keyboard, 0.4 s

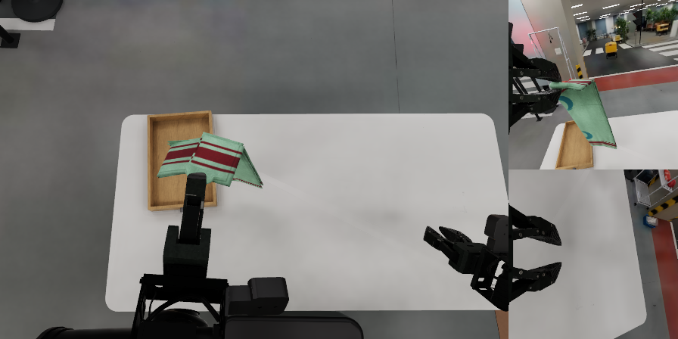R 477 976 93, -13 84 53, 99 17 -2, 35. L -89 561 131, -1 52 85, -16 84 -52, 12. Camera 1099, 0 97 26, 100 0 0

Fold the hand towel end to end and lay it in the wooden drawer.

L> a80 f2 w5 q17 x12
